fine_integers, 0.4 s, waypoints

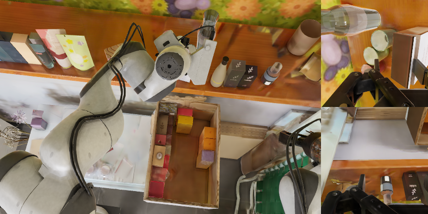R 348 -359 534, 49 1 -87, 1 100 1, 88. L 615 20 498, 60 -11 -79, -78 14 -61, 55. Camera 68 37 1350, 37 4 -93, 12 -99 0
34798,-35874,53436,106,26300,133,8760,61452,1951,49782,-16892,20240,-6868,5485

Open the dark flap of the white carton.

34797,-35874,53436,106,26301,133,8760,61379,1950,49420,-16976,20185,-6843,3720
